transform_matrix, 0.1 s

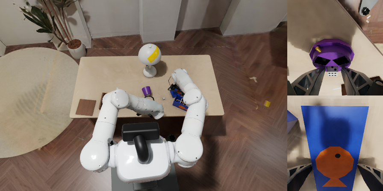R 550 -347 16, 7 -25 -97, 97 24 1, 83. L 422 0 33, 46 41 -79, -67 74 0, 26. Camera -133 0 1251, 47 -3 -88, -6 -100 0
right matrix: -0.233 0.970 0.071 0.550 0.937 0.244 -0.251 -0.347 -0.261 0.008 -0.965 0.016; gripper: 0.083
left matrix: -0.587 -0.668 0.457 0.422 -0.530 0.744 0.408 0.000 -0.612 -0.002 -0.791 0.033; gripper: 0.026

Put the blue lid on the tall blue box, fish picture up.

right matrix: -0.228 0.972 0.062 0.551 0.939 0.236 -0.251 -0.347 -0.259 0.001 -0.966 0.017; gripper: 0.057
left matrix: -0.587 -0.668 0.457 0.422 -0.530 0.744 0.408 0.000 -0.612 -0.003 -0.791 0.033; gripper: 0.025
